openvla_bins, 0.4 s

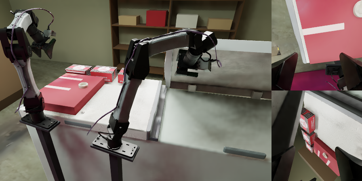R 220 -121 881, 5 27 96, -17 95 -26, 81. L -566 -218 1060, 18 58 79, 92 18 -34, 86. Camera 603, 1 -88 -48

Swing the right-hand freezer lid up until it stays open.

126 85 140 156 114 128 255 128 128 128 128 128 128 255
